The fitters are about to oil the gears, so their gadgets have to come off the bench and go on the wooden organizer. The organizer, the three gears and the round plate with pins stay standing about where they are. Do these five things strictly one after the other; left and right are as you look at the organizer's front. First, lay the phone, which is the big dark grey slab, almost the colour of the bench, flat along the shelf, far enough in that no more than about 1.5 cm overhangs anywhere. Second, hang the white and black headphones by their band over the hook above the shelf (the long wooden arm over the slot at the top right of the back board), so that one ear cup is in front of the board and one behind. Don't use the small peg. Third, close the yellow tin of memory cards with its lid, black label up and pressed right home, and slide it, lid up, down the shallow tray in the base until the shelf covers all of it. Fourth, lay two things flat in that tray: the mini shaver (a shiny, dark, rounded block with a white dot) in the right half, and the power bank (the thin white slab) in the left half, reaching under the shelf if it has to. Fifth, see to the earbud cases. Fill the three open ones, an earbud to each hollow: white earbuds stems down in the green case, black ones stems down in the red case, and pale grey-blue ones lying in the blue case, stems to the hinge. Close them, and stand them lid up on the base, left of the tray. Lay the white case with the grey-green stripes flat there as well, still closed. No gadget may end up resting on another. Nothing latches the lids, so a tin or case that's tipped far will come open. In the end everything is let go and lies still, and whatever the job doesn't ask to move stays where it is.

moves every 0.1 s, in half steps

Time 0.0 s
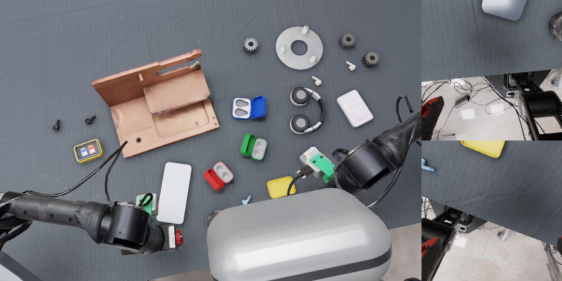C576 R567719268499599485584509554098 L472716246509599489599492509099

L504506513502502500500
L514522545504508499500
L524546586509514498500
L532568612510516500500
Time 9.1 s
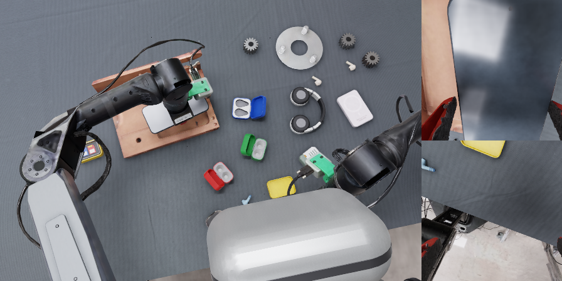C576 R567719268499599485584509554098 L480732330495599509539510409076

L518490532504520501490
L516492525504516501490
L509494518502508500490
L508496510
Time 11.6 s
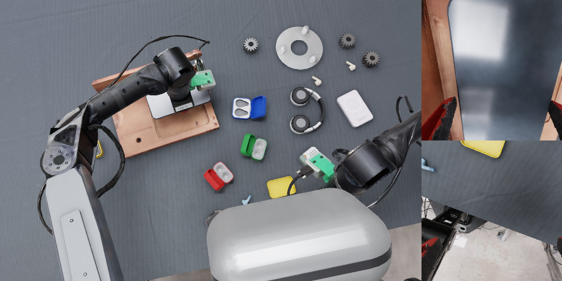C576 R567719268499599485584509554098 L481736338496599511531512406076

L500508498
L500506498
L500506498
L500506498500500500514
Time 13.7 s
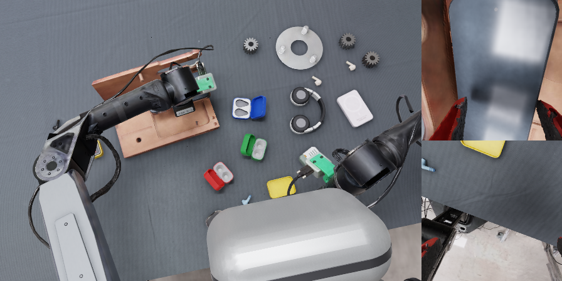C576 R567719268499599485584509554098 L480736340490595529529531409057

L501496506
L499496504
L499478494
L499460485500498502500
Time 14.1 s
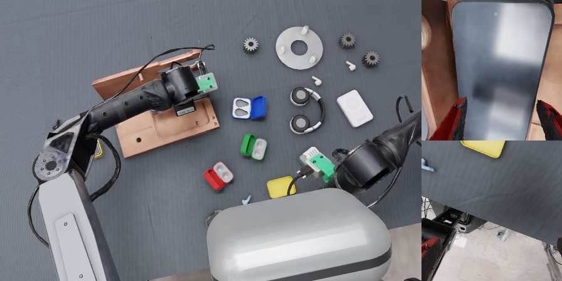C576 R567719268499599485584509554098 L481734340490595529529531409057

L479432480500498502540
L459420478500498502540
L434410483500498502528
L426408484500498502509
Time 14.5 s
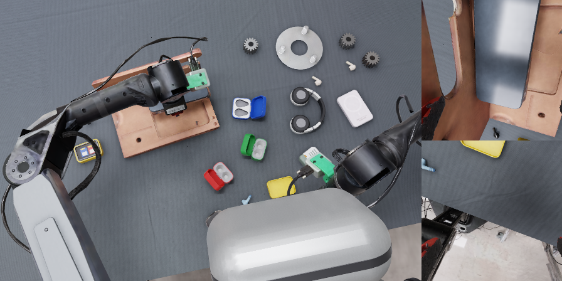C576 R567719268499599485584509554098 L475718336490595529528531409098

L419408485
L421408485
L422408483
L424408481
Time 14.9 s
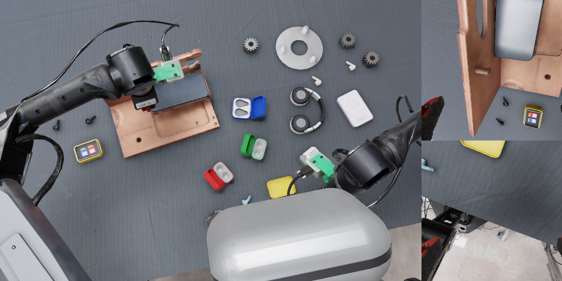C576 R567719268499599485584509554098 L461700333490595529528531409099

L424408483
L424408483
L451444489
L477480494
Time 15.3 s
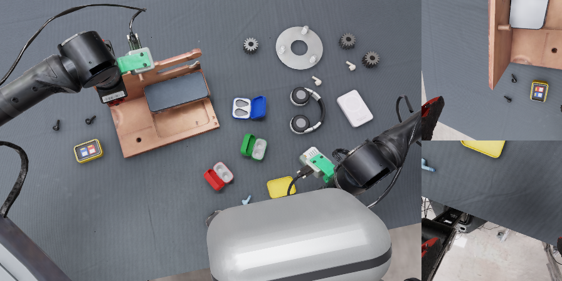C576 R567719268499599485584509554098 L450686331489595531529532410099

L495502493
L499504494
L499504496
L499504496
L499502496
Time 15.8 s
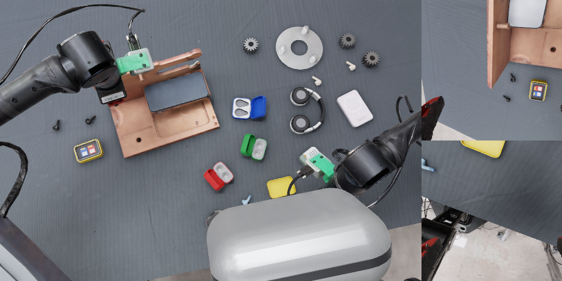C576 R567719268499599485584509554098 L450686331489595530529532410099

hold
hold
hold
L485514501497492495500
L446552506488468488500
